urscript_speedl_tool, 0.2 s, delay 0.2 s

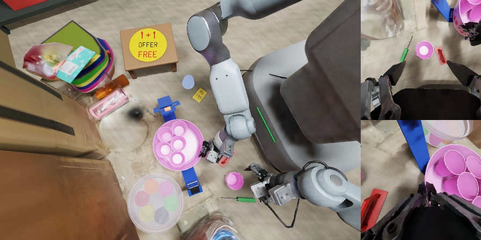R 95 875 6, -44 82 -35, -86 -28 42, 5. L 283 747 -97, -24 97 -9, -38 -1 92, 99. Camera 937, 0 98 21, 100 0 0

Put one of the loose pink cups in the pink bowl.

speedl(in_tool([-0.001, 0.002, 0.000, 0.00, 0.00, 0.00]), a=5) # right
rq_move(209) # right
speedl(in_tool([0.000, 0.000, 0.000, 0.00, 0.00, 0.00]), a=5) # left
rq_move(4) # left
